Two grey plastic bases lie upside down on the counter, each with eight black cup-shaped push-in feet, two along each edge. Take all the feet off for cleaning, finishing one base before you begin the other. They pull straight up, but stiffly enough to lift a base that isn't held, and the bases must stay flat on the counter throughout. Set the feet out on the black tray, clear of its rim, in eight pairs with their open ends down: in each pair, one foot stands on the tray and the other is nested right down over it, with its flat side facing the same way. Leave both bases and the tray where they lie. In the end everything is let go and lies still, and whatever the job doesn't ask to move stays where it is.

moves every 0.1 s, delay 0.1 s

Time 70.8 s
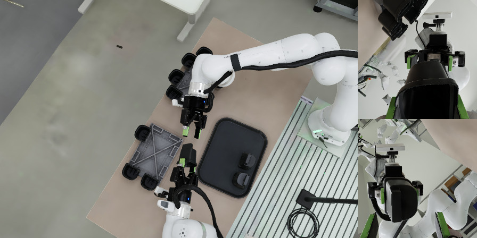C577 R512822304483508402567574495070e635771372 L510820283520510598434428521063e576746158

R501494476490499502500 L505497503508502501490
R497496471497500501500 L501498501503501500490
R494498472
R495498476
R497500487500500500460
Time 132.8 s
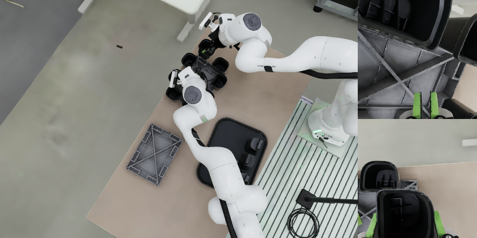C577 R532834411460591512554513583062e660749350 L522858385512585551509448585018e555806238

R505486476494492518490 L502472469495490485540
R505486474493492519490 L503472467495489483538
R505488472492491521490 L503472464495488481528
R504489471492491522490 L503473463495488479518
R504492471492491522490 L502475462495488477509
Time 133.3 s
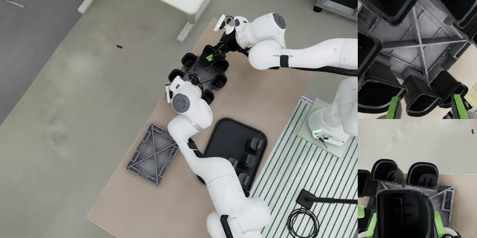C577 R533825398432573493533539586062e674745349 L522843368526584548476458587066e551785226

R503496481495494515490 L502486478497493486500
R503497480495494515490 L502486478498493485500
R502496473493492519490 L506483476497489478500
R504495466491491525490 L500477463497487472500
R506498470491491524490 L496477463498487472500
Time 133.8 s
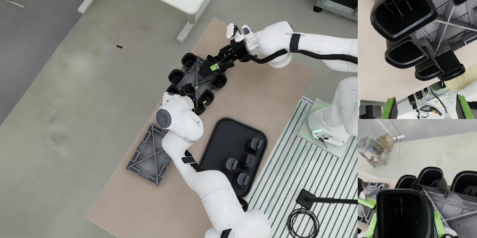C577 R534821385414545474505556583062e680744350 L523833354545574550447478582071e548774215

R504499468491491523490 L502482470499488471500
R503501467492491522490 L503486476500488471500
R503503470492492521490 L500485476501488471500
R503504471492492520490 L501486480501489472500
R502505471493492519490 L503489484502490472500
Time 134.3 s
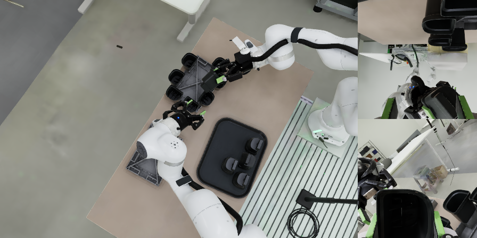C577 R536819368410502456467563570062e677745351 L521825339564546561427514566071e544767202

R501506473493493518490 L503491491503491474500
R501506475494494517490 L502492493503491476500
R501506479495495514490 L505493498503492479500
R501505481495495512490 L507493501503493481500
R501503485496496509490 L510496508503495485500
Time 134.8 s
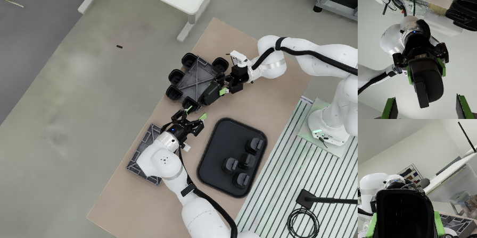C577 R537820355421470447440556558062e658750350 L523821336567514573430545555071e543765197

R500505489497497507490 L511497512503496489500
R501504495499499503490 L515498519502498495500
R500502499 L519499524
L517498524
R501502500 L513499521
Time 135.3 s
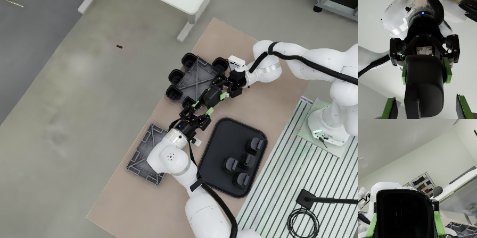C577 R537821351426462445433552553062e650753350 L531821343565505576433552554071e542766199

R501503499 L507500512501500499460
R501503499 L505498508501500499460
L502497504501499500460
L500498503500499500460
L500498502500500500460
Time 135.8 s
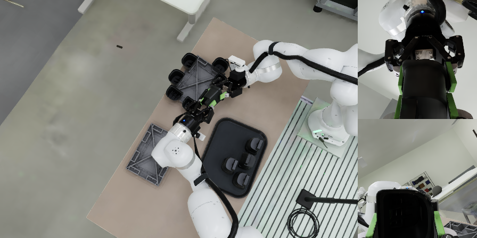C577 R537821351426462445434552554062e651753350 L534821348565504576434552554047e542768202

L499499501500500500460
L499499501501500500460
L499499501
L499499501
L499498501
L499498501
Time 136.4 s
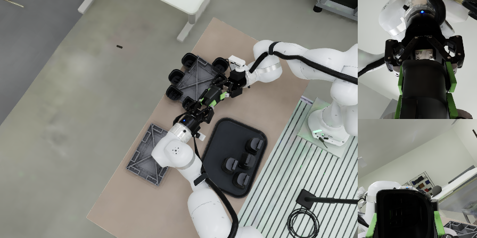C577 R537821351425462445434552554062e651753350 L534821348565504576434552554047e542768202

L499498501
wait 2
R501501499500500500515
R501501499500500500515
R502501501499500500515
R503500505500500500508 L500501498
R508500512 L497502493
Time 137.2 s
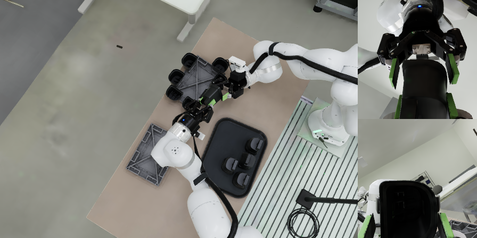C577 R537822351426462445434553553077e651753350 L533820349564503577433552554047e542768202

R513502516 L492500488
R514502520500501496500 L492502479495502505490
R511503519502502492500 L495505473491503509490
R508502520504503487500 L500506467486503514490
R507503521504503484500 L501510463483504517490
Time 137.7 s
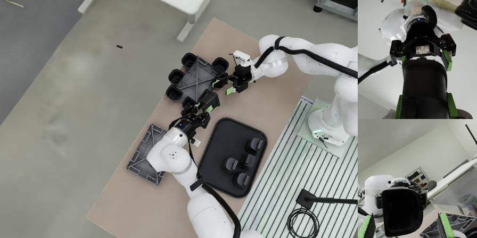C577 R543823359422470445439557556077e657751352 L530822340565515574430550551047e546764198

R506506523505503481500 L504515456480505520490
R505507522506504479500 L504516454479505522490
R504508523507505476500 L506520450477504524490
R503507523508505474500 L508520448477504524490
R501509523508504471500 L509521446477504525490
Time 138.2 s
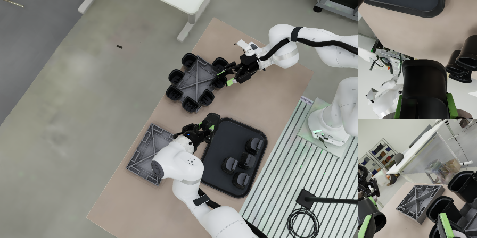C577 R546827370414507450467568566077e677745353 L532829318555563555417537542047e562753189

R500510524508505470500 L508523445478504525490
R501511524509505470500 L508525447480503524490
R502511524509506470500 L509525448481503523490
R502511525508506469500 L508528453484502521490
R501512525508506468500 L507528457486502520490
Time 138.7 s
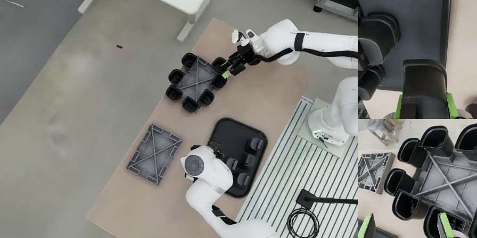C577 R547833382427557463510562578077e684744351 L536841292524594523409514539046e581747178

R501514525508506468500 L506531464490501515490
R501513525509506469500 L504531470492501512490
R502512524508506470500 L501533484496500506490
R501510524507506472500 L499535494498500503490
R500510522507505474500 L498531500
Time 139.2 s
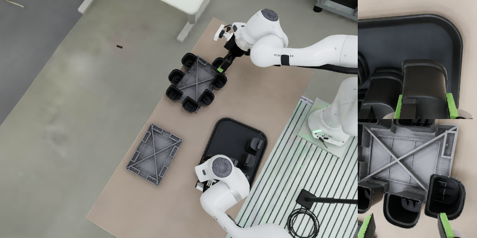C577 R548840393466592480545535582077e671746350 L539856278504600508408500540046e589746174

R499509520507504476500 L497526499
R500508516506504479500 L498516498
R500507515505504482500 L499513497
R500505512504503486500 L499509498
R499504510503503489500 L499507498
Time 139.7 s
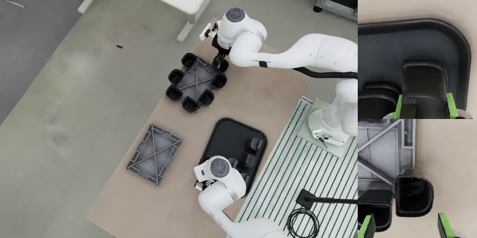C577 R549845401501600492558506582077e654752352 L539867279504600508409500541046e584747178

R499501506502502494500 L499503498
R500500503 L499502498
L499501498
L499501498
L499501498
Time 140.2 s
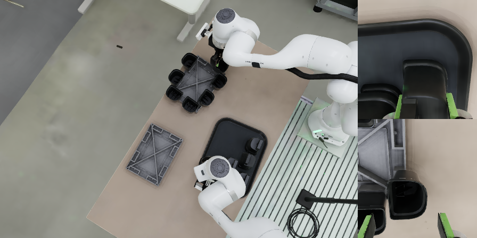C577 R548845403508599494559500581077e648755352 L539868279504600508409500541046e583747179

L499501498
hold
hold
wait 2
R500508500 L500500499500500500514
R501516501 L500500500500500500511
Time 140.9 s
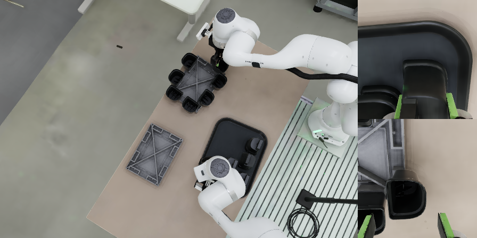C577 R549845403509599494559500580077e648755352 L539868278504600508409500540046e584747179

R501526500 L500496500500500500511
R501528499 L500493500
R501526498 L501482499
R500523498 L501474499
R500518499 L501465499
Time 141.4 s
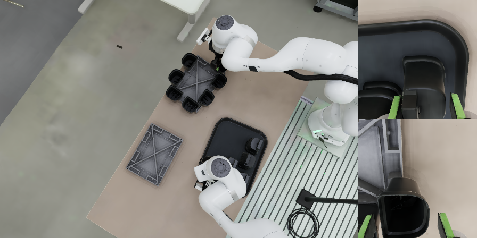C577 R550859402509599494560499580077e646756352 L538862278503600508408499540058e586747177

R499514499 L501462499
R499507499 L499467512503505499460
R499504499 L496472525506510499460
L493482541509516499460
L490486550510520499460
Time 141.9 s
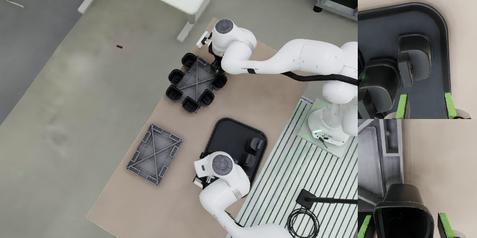C577 R550862402509599495560499580077e645757352 L537847285503599513413496550039e588747175

L489491560512523500467
L488494564512525501478
L488499568512526503488
L488502570512527505500
L488505572511527507500
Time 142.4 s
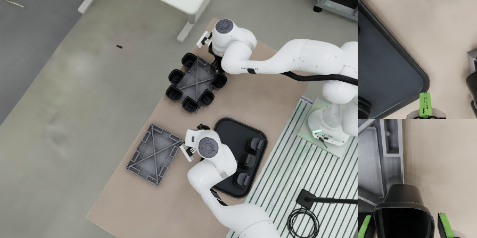C577 R550863402509599494559499580077e645757352 L531843316509595531444479580001e570751189

L489508571510526508500
L489510571508524510500
L489512570508523511500
L490516570507521512500
L490518569506519513500
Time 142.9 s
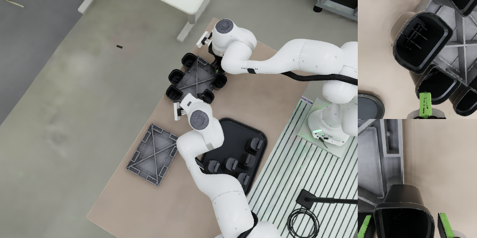C577 R550863402509599494559500580077e645757352 L526848352510590543490458590001e553769212

L491521566504516513500
L492521561503514511500
L494513536501508506500
L494516528501506505500
L495515524501506506500
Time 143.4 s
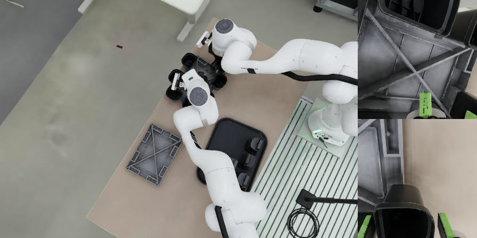C577 R550863402509599494559500580077e645757352 L522858379505588547519453586001e551798233

L498517524501504505500
L502523512
L500521501
L498518497e496499498
L500516499
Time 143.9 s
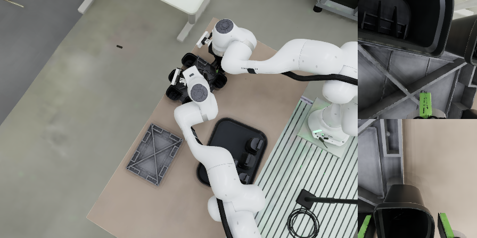C577 R550863402509599494559500580077e645757352 L521868386503588548525453585001e555813240

L504511501
L503508500
L501508499
L501509498
R500500500500500500460 L502512497
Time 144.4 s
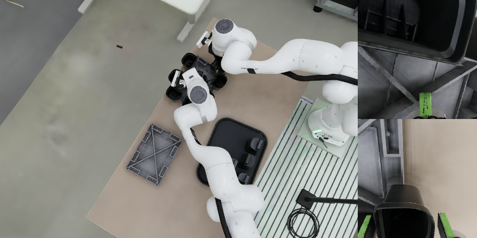C577 R550863402509599494559500580077e645757352 L521872386503587548525452584001e554814239

R500500500500500500460 L502516496
R500500500500500500460 L502515496
R500500500500500500460 L502515496
R500500500500500500460 L502515496
R500500500500500500460 L502515496
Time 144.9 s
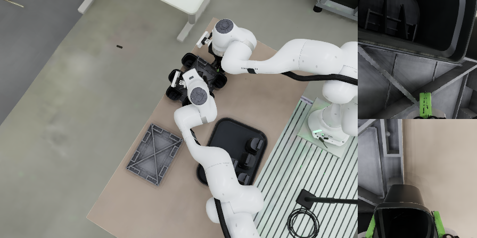C577 R550863402509599494559500580062e645757352 L521872386502587550525451584000e553812239

R500500500500500500460 L502515496
L502515496
L502515496
L502515496
R500498500 L503517496
R500496500 L503518496
R500494500 L503518496
R500492500 L503518496
R500489500 L503518496
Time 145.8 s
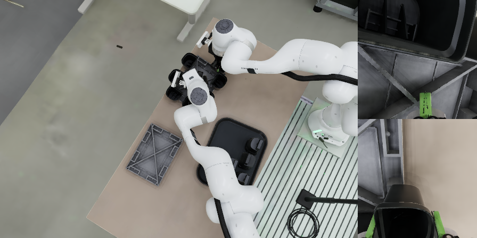C577 R550863402509599494559500580062e645757352 L521872386502587550525451584000e553811239

R500487500 L503518496
R500486500 L503518496
R501486500 L503518496
R501480499 L503518496
R501477499 L503518496
